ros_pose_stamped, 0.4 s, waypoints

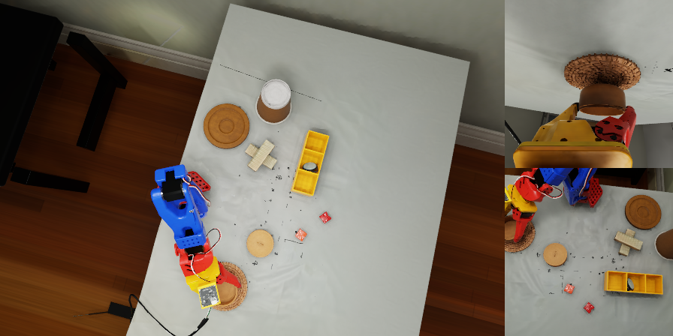R 100 -186 48, 33 -65 -68, 86 51 -7, 61. Camera 136 -7 800, -4 13 -99, 97 26 0
pose: {position: {x: 0.1002, y: -0.1859, z: 0.0479}, orientation: {x: 0.441, y: 0.805, z: -0.225, w: 0.328}}
gripper: {position: 0.0606}

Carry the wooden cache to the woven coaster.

pose: {position: {x: 0.0973, y: -0.1861, z: 0.0319}, orientation: {x: 0.441, y: 0.806, z: -0.223, w: 0.326}}
gripper: {position: 0.0497}
